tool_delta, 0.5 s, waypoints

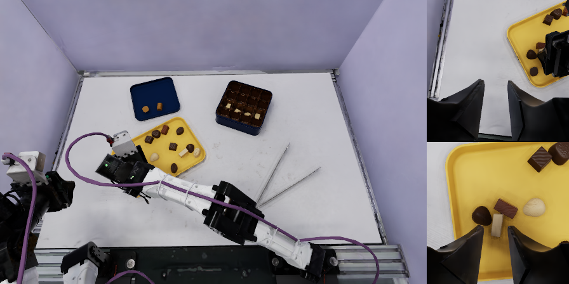R -276 751 272, -32 69 64, 90 2 43, 33. L -403 592 168, -9 54 84, 100 0 10, 30. Camera 803, -1 90 44, 100 1 0

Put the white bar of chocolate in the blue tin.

R482501511499498499501 L500500500500500500501
